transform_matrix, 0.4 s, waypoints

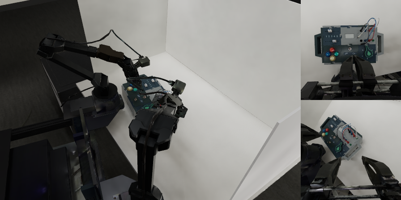R 232 57 201, 16 58 -80, 74 -61 -29, 68. L 171 270 190, 40 1 -92, 3 -100 0, 0. Camera -88 -564 945, 26 66 -70, 93 -36 0
right matrix: 0.656 0.739 0.156 0.232 0.547 -0.607 0.577 0.057 0.521 -0.293 -0.802 0.201; gripper: 0.068
left matrix: 0.915 0.027 0.403 0.171 0.026 -1.000 0.009 0.270 0.403 0.003 -0.915 0.190; gripper: 0.000

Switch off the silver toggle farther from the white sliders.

left matrix: 0.946 0.047 0.322 0.158 0.042 -0.999 0.022 0.259 0.323 -0.007 -0.947 0.155
